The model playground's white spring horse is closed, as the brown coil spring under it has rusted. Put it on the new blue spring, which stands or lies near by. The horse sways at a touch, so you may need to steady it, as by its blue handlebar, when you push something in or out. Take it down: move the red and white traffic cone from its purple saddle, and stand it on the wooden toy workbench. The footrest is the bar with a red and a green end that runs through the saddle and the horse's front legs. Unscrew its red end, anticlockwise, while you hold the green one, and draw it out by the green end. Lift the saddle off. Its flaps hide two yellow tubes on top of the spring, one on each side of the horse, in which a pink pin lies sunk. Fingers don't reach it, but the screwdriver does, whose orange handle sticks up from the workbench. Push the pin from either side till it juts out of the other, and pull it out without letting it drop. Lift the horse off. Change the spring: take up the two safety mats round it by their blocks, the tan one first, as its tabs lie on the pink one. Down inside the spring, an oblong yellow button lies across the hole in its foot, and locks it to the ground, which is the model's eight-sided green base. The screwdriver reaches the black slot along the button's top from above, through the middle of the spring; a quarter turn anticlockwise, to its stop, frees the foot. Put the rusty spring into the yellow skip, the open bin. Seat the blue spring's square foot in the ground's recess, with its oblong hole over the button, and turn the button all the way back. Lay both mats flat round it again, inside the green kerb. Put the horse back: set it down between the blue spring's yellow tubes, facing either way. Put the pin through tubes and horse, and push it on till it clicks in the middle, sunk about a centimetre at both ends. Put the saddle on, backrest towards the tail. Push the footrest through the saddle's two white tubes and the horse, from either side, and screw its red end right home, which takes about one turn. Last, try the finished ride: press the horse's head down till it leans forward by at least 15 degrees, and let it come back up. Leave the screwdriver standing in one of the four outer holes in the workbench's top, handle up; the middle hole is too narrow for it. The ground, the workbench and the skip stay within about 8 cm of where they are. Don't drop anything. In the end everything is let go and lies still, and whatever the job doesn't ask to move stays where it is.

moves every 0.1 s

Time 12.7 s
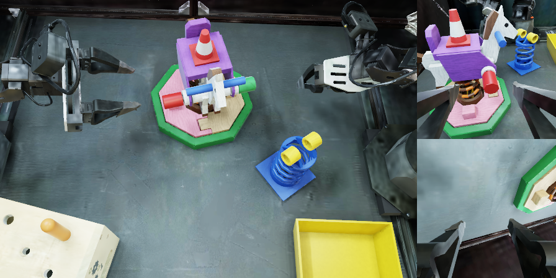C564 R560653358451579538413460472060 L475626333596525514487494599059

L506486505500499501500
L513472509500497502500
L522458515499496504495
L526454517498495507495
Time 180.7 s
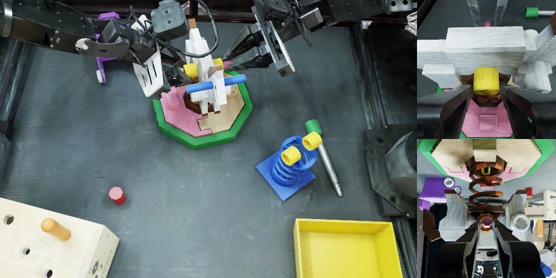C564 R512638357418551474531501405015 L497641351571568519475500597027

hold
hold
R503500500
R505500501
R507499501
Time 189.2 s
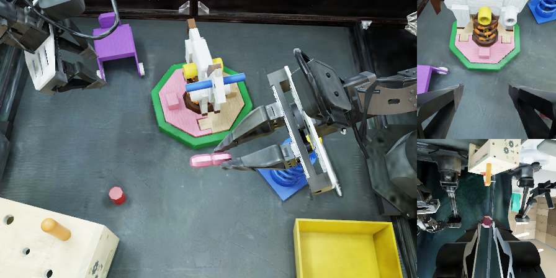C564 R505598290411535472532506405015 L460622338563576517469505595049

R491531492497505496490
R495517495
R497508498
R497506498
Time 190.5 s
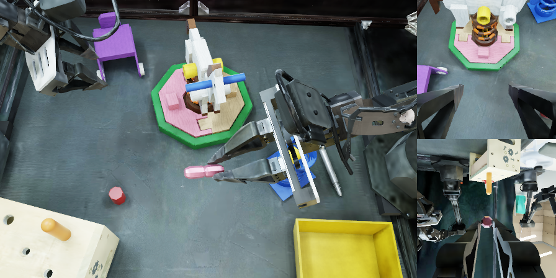C564 R504605289411537475527502404015 L460623338562576516469504595049

R498504498
R499501498
R499501498
R499501498
R499501498
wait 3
R499500498
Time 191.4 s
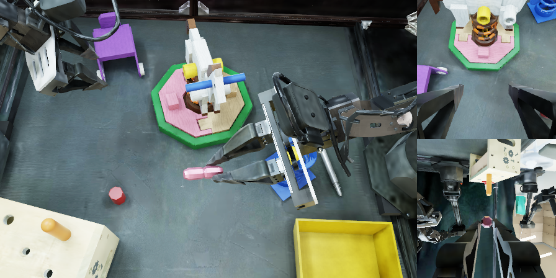C564 R503606289411538476527502404014 L460623338562576516469504595049

hold
hold
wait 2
R487503493499502501490
R475509487497503500490
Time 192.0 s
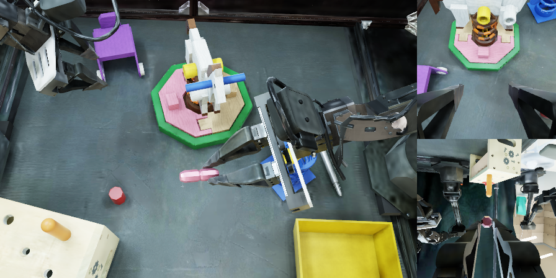C564 R501607287410538476526502404014 L460623338562576516469504595049

R474509485497503500490
R474514488496505499490
R474520490495507499490
R473525491495508499490
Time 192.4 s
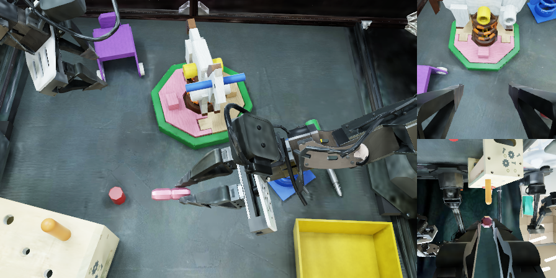C564 R492615283410539480520496402014 L460623338562576516469504595049

R479529494496509499490
R485533499497510499490
R490535503498510498490
R495536506499510498490
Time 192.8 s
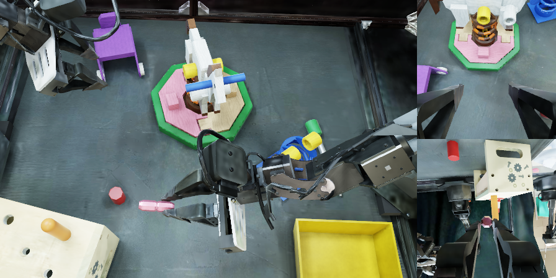C564 R487626282409540488509492401014 L460623338562576516469504595049

R498538509499510497490
R501538510500510497490
R507540513501509496490
R512540515502509496490
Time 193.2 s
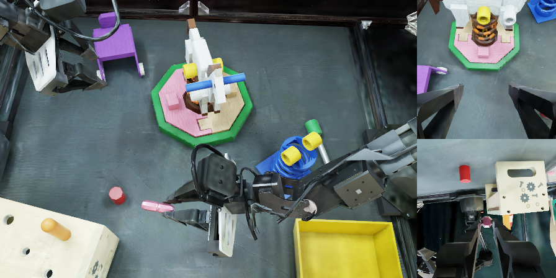C564 R486639285410543499497491400014 L460623338562576516469504595049

R515539517503508496490
R518537518503507495490
R519533517504506495490
R517527516503505495490
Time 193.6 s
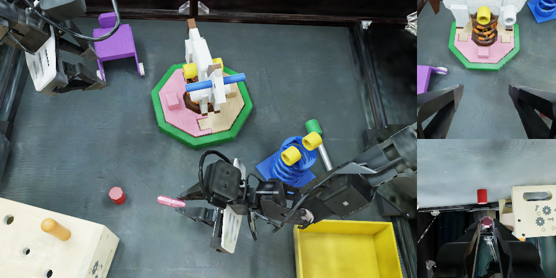C564 R491653292413548510486495401014 L460623338562576516469504595049

R515522513503504496490
R514517511502503497490
R513514510502503497490
R511511508502502497490
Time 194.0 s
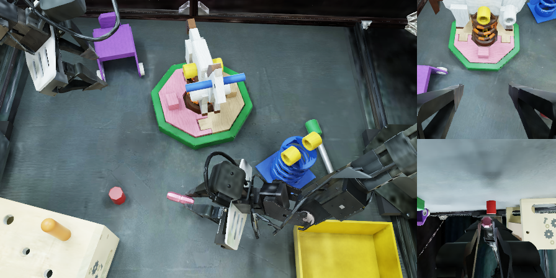C564 R495659295415551514482497402014 L460623338562576516469504595049

R510510507502501498490
R509508507502501498490
R509508506502501498490
R508507506
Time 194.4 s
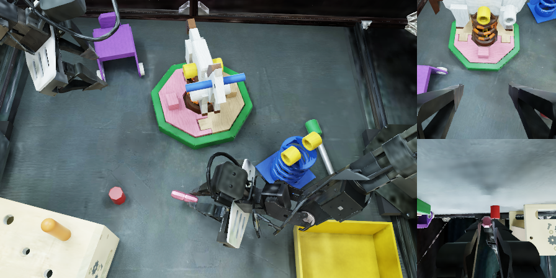C564 R496661296416552516480499402014 L460623338562576516469504595049

R508508506502501498490
R508506505
R506503504
R505502503
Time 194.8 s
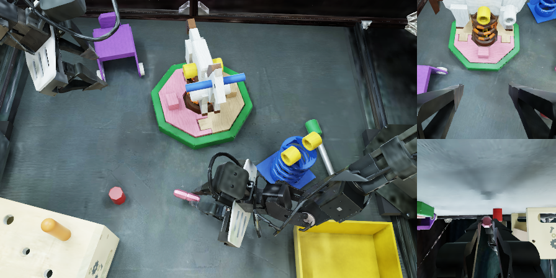C564 R497663297417553518479500402014 L460623338562576516469504595049

R504501502
R504501502
R504501502
R504500502
R502499501
R501498501
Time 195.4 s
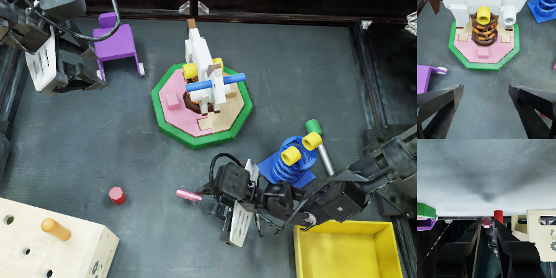C564 R499664298417553518479501402014 L460623338562576516469504595049

R500497500
R500497500
R500497500
R500497500
R500497500
R500497500
R500497500
R499497500
R499498500
hold
R497497500
R495494500499500502490
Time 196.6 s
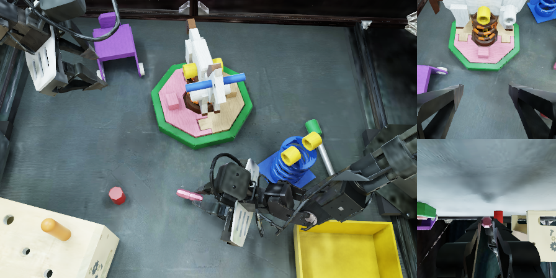C564 R499664298417553518480501402014 L460623338562576516469504595049

R492492500498501503490
R490491501498501503490
R491492502498502503490
R493496502498501500490
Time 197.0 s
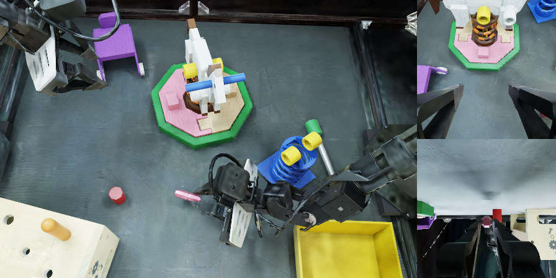C564 R498663297417553517480501402014 L460623338562576516469504595049

R493500503497501498490
R494500504498502499490
R494501503498502499490
R494503503498501498490
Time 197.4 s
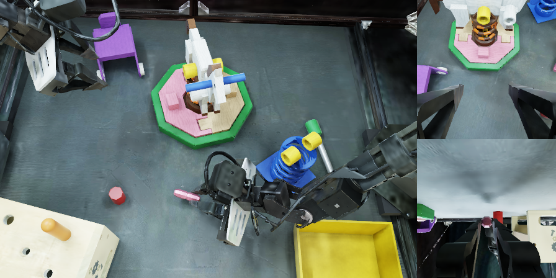C564 R497664297418555517480499402014 L460623338562576516469504595049

R495503502498501498490
R495505504498501497490
R495507504498501496490
R495506503498501497490
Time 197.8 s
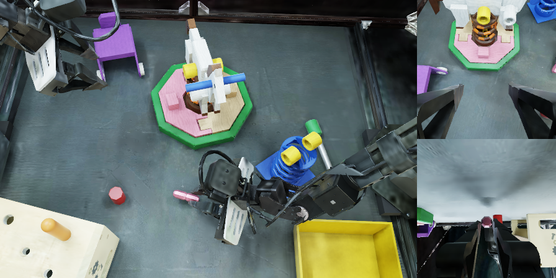C564 R497665298420559515480498402014 L460623338562576516470504595049

R496507504498501496490
R496509503498501496490
R495507504498501497490
R496505503
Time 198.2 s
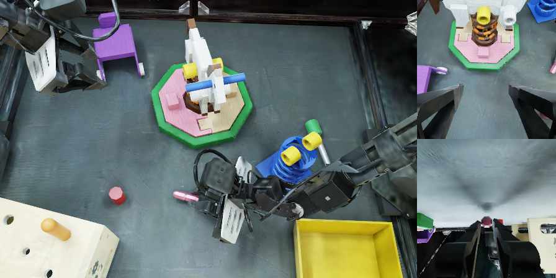C564 R497667298423562514480498402014 L460623338562576516470504595049

R496502503
R498504501
R501506501501500499490
R503508501501500498490
